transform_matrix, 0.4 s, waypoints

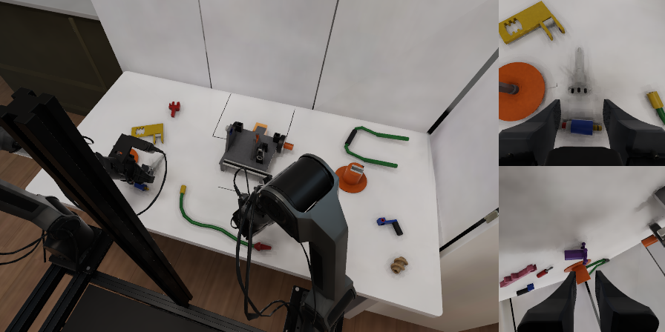R 261 -194 63, 70 -36 -61, 66 65 38, 23. L 235 254 57, 56 -8 -83, -14 -99 0, 52. Camera -159 -195 799, 55 16 -82, 29 -96 0
right matrix: -0.260 0.660 0.705 0.261 0.676 0.645 -0.355 -0.194 -0.689 0.384 -0.614 0.063; gripper: 0.023
left matrix: 0.817 -0.139 0.559 0.235 -0.116 -0.990 -0.077 0.254 0.564 -0.002 -0.826 0.057; gripper: 0.052

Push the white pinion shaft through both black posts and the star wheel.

right matrix: -0.259 0.661 0.704 0.261 0.676 0.645 -0.357 -0.193 -0.690 0.384 -0.614 0.063
left matrix: 0.817 -0.118 0.564 0.234 -0.102 -0.993 -0.060 0.259 0.567 -0.008 -0.823 0.056
